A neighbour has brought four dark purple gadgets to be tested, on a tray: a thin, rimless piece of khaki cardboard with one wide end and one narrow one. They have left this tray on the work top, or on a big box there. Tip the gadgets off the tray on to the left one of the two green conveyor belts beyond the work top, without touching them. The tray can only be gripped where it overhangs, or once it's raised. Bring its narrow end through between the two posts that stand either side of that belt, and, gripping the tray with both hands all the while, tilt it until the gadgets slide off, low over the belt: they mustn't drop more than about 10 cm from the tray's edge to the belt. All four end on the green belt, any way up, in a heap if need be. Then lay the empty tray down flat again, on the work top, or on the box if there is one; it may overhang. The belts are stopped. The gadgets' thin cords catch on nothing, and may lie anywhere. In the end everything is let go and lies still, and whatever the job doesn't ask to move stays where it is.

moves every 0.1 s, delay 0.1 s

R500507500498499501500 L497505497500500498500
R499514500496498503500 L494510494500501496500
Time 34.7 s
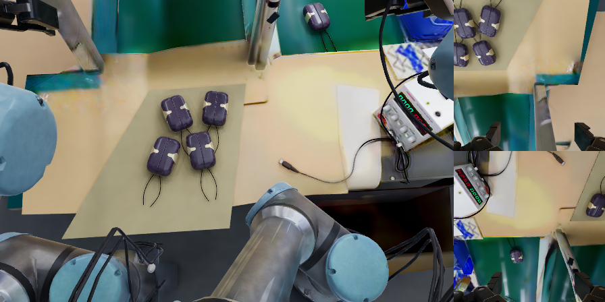C570 R569601345497587549400501491088 L427605336497588546400501492088

R498535499491496507500 L485525484499502489500
R496553498487494511500 L478537475498503483500
R491575494481491516500 L471552462498504476492
R487591490477489520500 L466563452498505471492
R480600483474487525500 L464571444498506468488
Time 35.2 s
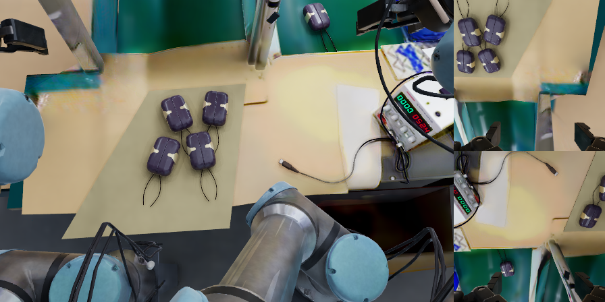C570 R568612345488591539401492487088 L422613330509589544401513494088

R474604477473486528500 L464574439498506466488
R467602470473485531495 L467575435498506465488
R461598464473485533495 L469576433498505464492
R456590458473486535493 L473576431499505463490
R452583454474487537490 L475576430499505463492
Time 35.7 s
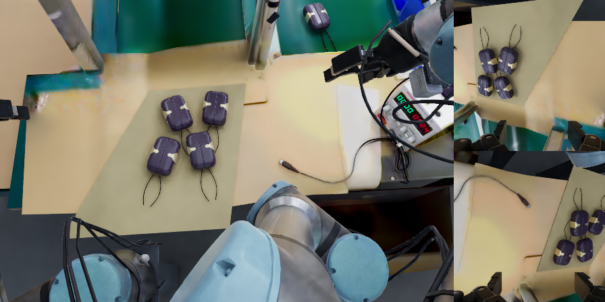C570 R560643338457590510411460479086 L411637311542582538411546499075

R448572450475488539494 L479577430499505462489
R445564448476489540500 L482578430498505462492
R443553447477491541495 L486581432498505461489
R442544446478493541500 L489582433498506460491
R441535446479495542500 L494585438498506459490
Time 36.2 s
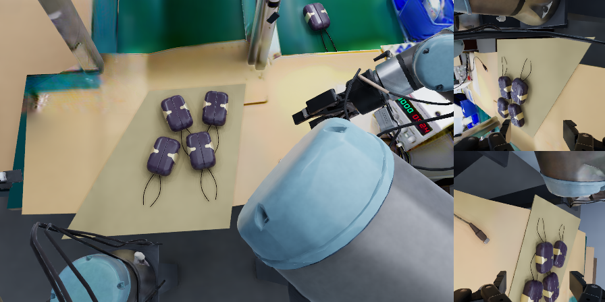C570 R544666323426564481437423485078 L404661291573561532435576502064

R442528447479497542495 L497588441497507457493
R444522450480499541492 L502586450497507458495
R447519454481500540494 L505584458497507459500
R455521460484501534494 L508574470497506464500
R461524466487502529495 L509565479498505468500
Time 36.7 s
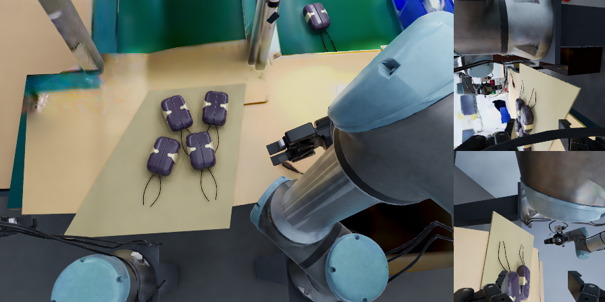C570 R527675308408522469476403502073 L403687274594525524474596501056

R472524476491502520500 L508550487498504476500
R481523484494501513500 L507538493499503482500
R489516490497501507500 L505524496499502489500
R494511495499501504500 L503514498499501493500
R497506497 L502508499500501496500
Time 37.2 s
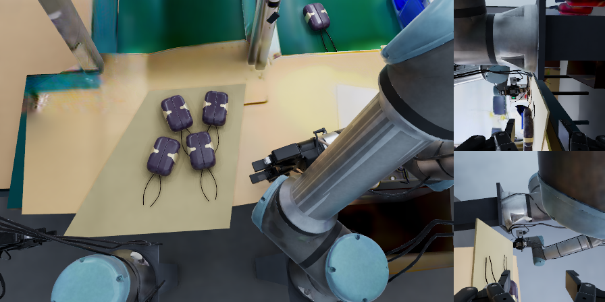C570 R519681301405500469496401512070 L405701270598502520498600500056

R498503499 L501504500
L500502500
hold
hold
hold
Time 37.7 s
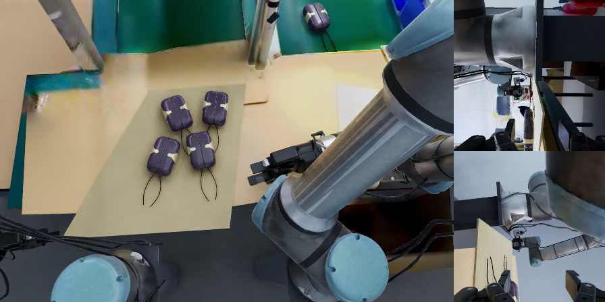C570 R519683300405499470498401511070 L406703270598500520500600500056

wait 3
L506501501
L513503503
L528505506500499501494
L540506509500499501494
L546505510500499501482
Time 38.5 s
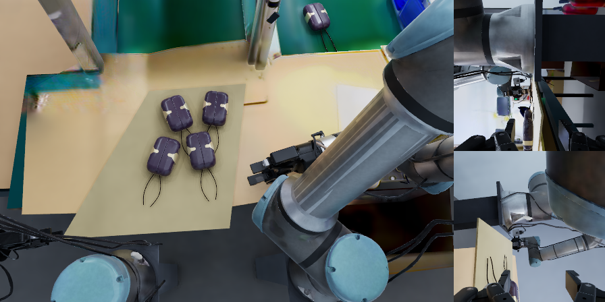C570 R518683300405499470498401511070 L408703271598500519500600500056

L547504510500500500482
L539503508500500500471
L531501506500500500474
L520500504500500500460
L512499503500500500462
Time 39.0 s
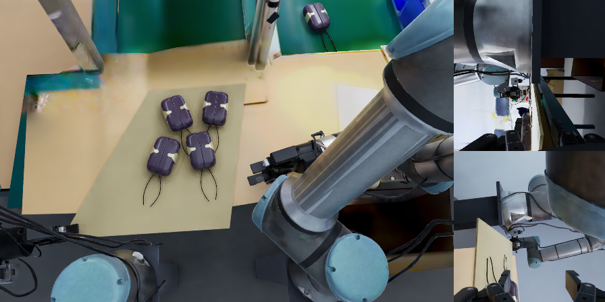C570 R518683301405499470498401512070 L421705273598500520500600500035

L506498502500500500468
L503498501500500501476
L501495501499499500483
L501492501
L501483501497499499500
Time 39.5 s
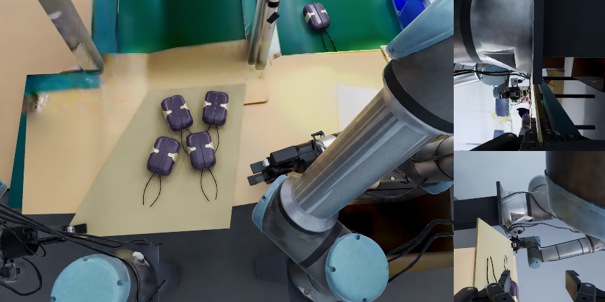C570 R518683301405499470498401511070 L423704274598500519500600500004

L501475502495499499500
L502466503495497497496
L504459505495496496497
L506455508496494495496
L508452511496492495496
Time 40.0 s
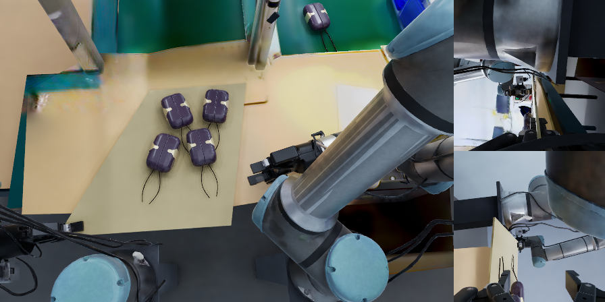C570 R518683301405499470498401511070 L424697274598499521502600496004

L509457512496491496496
L509463512496491497495
L508473510496493498494
L506481507497494498493
L504488505498496499493
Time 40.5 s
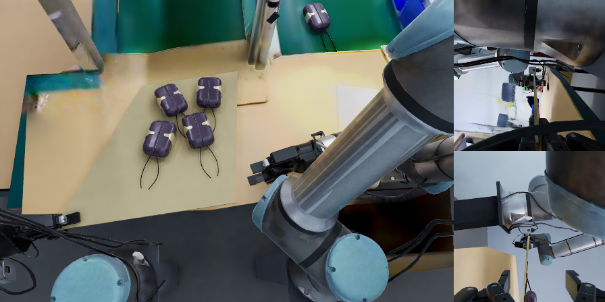C570 R519683301405499470498401511070 L426685278595496529506599492007

L503493503
L502496501
L501498501
hold
hold
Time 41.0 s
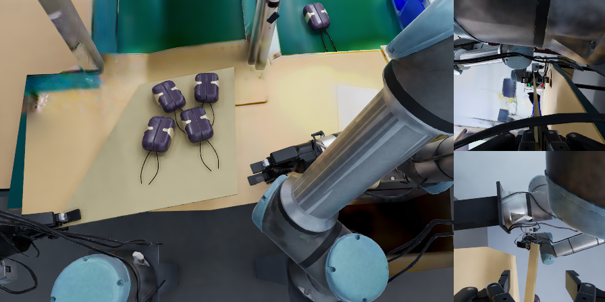C570 R518683301405499470498401511070 L427683279595496532507599491008

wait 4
R495500499498499499500
R489500497497499499500
R476499493494499498490
R465499490492499498490
R460499489493499498475
R459499488495500499475
R466499490497500499466 L500500500499501500493
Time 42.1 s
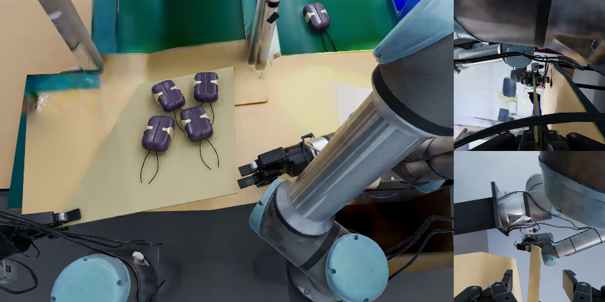C570 R511682298405498469496402517062 L427682279595496532507599491008

R473499491499500500470 L500500500498501501493
R483500494500500500460 L500500499495501501493
R490501497500500500460 L500500499493501502493
R495501498500500500464 L500500499492501502493
R497501499500500500470 L500500499492501502493
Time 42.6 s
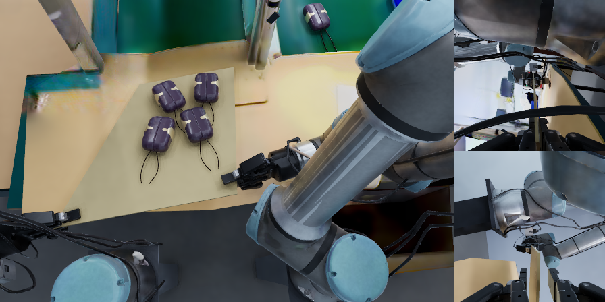C570 R504682296405498468496402519025 L427682279595498532506599487007

R498500504500500500480 L500499504494501502494
R499499509500500500493 L501498509496501501495
R500495522500502500500 L502495522498501501495
R501492534500503500500 L503492533499501500500
R502488552500509498500 L504488551499504499496
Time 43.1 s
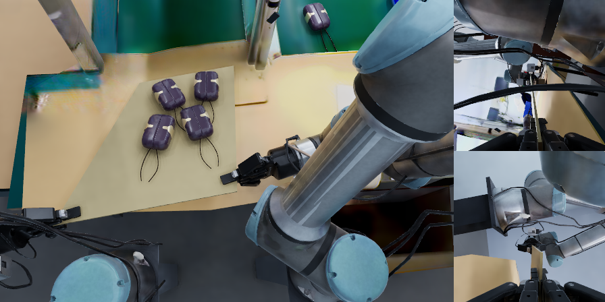C570 R504682298405499469495402518004 L427682281595502530504598482004

R502485567499515497496 L505484565499506498496
R503482577499522495496 L505482573499509498496
R503481583499528494495 L506480577498511497496
R504481581499531493495 L505480574497512497496
R504480578498534492496 L505480570497513496496
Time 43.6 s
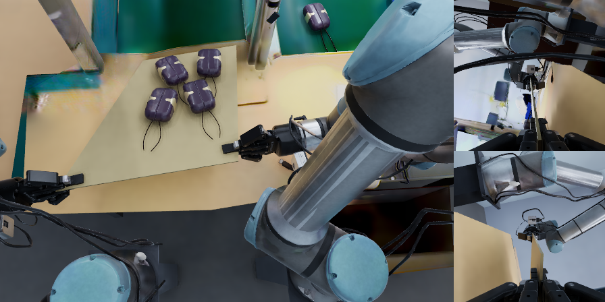C570 R504678317401502485495402520005 L428677300597500524504598480005

R504479575497535492495 L505479566496514495496
R504478572496535491495 L504478564495514495496
R504472573494533490496 L503472566492513494496
R504469572493530490496 L502466569490512494496
R503470558494523493496 L502472553492509495496
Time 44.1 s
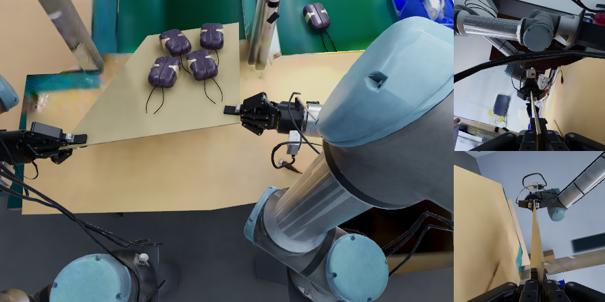C570 R505673340403513519493404526005 L429670320599497510506597475005

R501461557491515494496 L500465554488506495495
R498453557487509496495 L499460555486503495495
R496445559483505496496 L496450559481502495496
R494438562479503495496 L494442562478501495496
R491433561477502494496 L492437562475500494496
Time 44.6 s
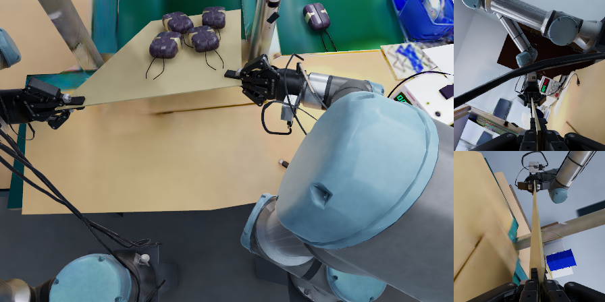C570 R506662358408523532491408539004 L429659337600492504509592462004

R490431560475501494496 L491433562474500494496
R490439552478501494496 L491442553477500494496
R491449543481501495496 L492451544480500495496
R493464527486501497496 L494466527486500497496
R495476513491500498496 L496478513491500498496
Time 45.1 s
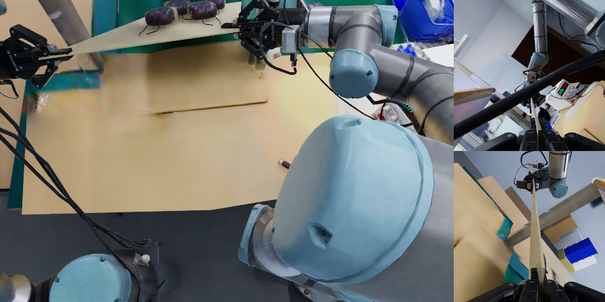C570 R503643374410535526486421560004 L426640354599488506514579441004

R497483497494500499496 L498485498494500499496
R499486485496500499496 L499489486495500499496
R500486475496500499496 L500488477495500499496
R500485469496500499496 L501487470495500499496
R501487470496500499496 L501488470496500499496
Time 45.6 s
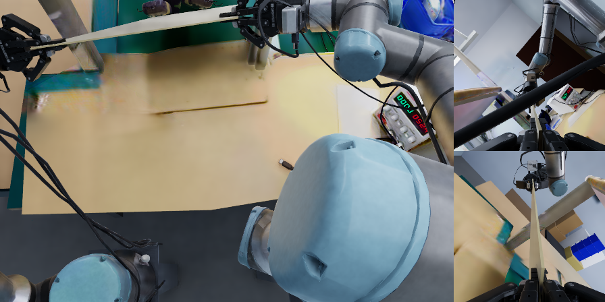C570 R503638374411538523485426565004 L426635354599487507515574435004

R500489472496500499496 L501490473497499499496
R500492480 L501493480
R500495487 L500496487
R500498492 L500498493
R500499496 L500499497
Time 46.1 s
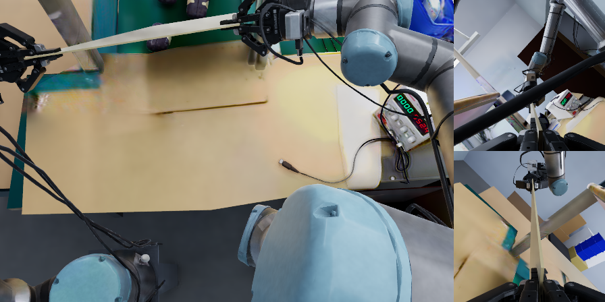C570 R503635367411540522484428568004 L426632346599486508516572433004

R500500498
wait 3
R500501493501500501496 L500502494500499501496
R500502488 L500503489
R500506471502496505496 L501508473501496505497
R500509457503492509496 L501512460502494507496
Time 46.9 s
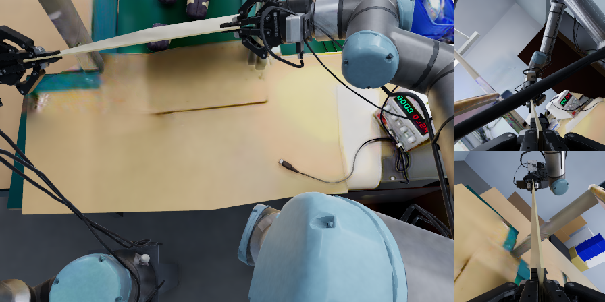C570 R503635365411540522484428568004 L426632345599487508516572433004

R499513443503485515496 L501518446504490510496
R499511451503486514496 L501516455503491509497
R498512443503482519496 L500520449504489511496
R498514440504478522496 L500523446505488511496
R497518433504474525496 L499527441507487512496
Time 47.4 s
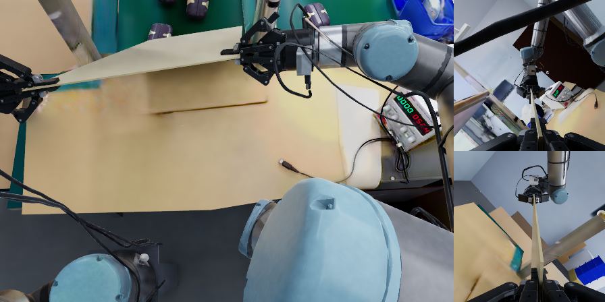C570 R503639350405528510485424563004 L426637331599495516514576436004

R497522426506471526496 L498533436509488511497
R497526422507470527496 L497537432511489511496
R497531419510473524526 L496542430514493509496
R497537419512478520526 L495545428516496507496
R510544424515485515540 L494549430518499506496
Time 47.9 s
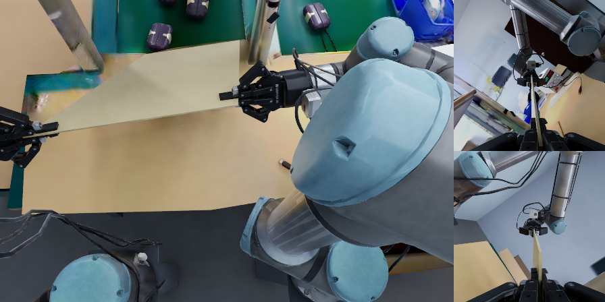C570 R502647328402504483487417554004 L425646311596504527512583446004

R522550429517492511540 L493552431519501505496
R542548446516497507540 L492558433520503504497
R556544460515500505540 L492563435521503504497
R560532478510501503532 L492569439522504504497
R560521492507501502526 L493574443522505504497
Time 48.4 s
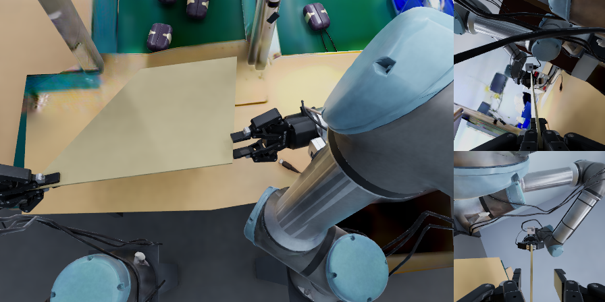C570 R510661309404497473492408538046 L423663291596504527506593463004

R548512500504501501521 L496580450522505503497
R537507503502500501509 L498584457522505503497
R524503504 L501581467520505502497
R515502503 L504577475519504502497
R508501502 L506566484515503502497
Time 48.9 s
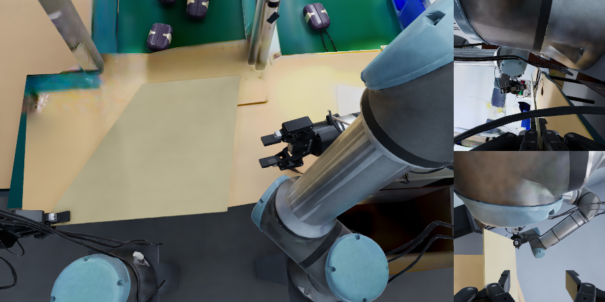C570 R523665308404497474494406534070 L421686277598502522502599485004

R504500501 L507557490513502501496
R502500501 L506543494509501501497
L505532497507501500497
L504521498504500500540
L502513499503500500540
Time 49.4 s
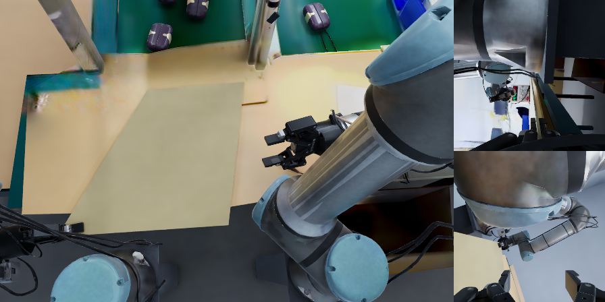C570 R525665309404497474494406534070 L423702274598500520500600498004

L498507499501500500540
L495504499501500500540
L482502497500500500540
L471501494500500500531
L456500491500500500517
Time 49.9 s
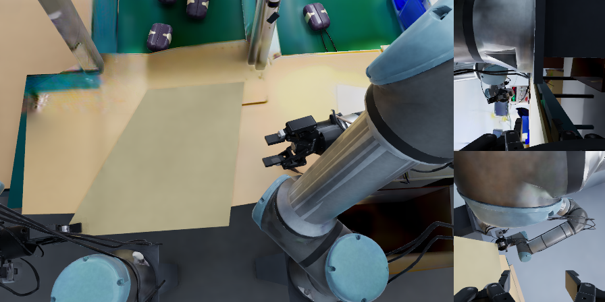C570 R525665309404497474494406534070 L421704273598500520500600499041

L446500488500500500512
L445500488500500500509
L447500488
L457500490
L467501492
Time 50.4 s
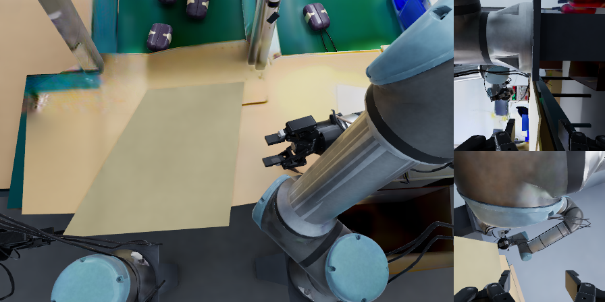C570 R525665309404497474494406534070 L407704271598501519499600499056

L479501495
L488501497
L494501498
L497501499
hold
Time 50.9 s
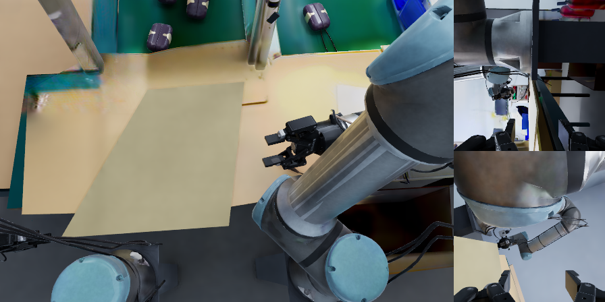C570 R525665309404497474494406534070 L400704269598501519499600499056

hold
hold
hold
hold
hold
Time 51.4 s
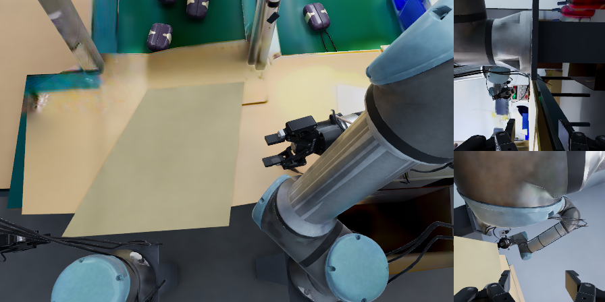C570 R525665309404497474494406534070 L400704269598500519500600499056

hold
hold
hold
hold
hold
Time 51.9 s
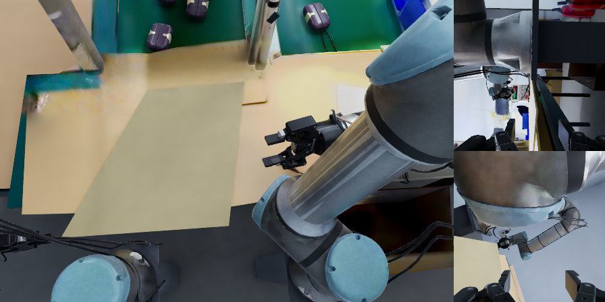C570 R525665309404497474494406534070 L400704269598500520500600499056

hold
hold
hold
hold
hold
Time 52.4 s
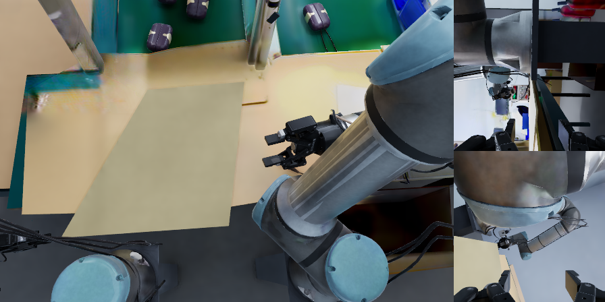C570 R525665309404497474494406534070 L400704269598500520500600499056

done
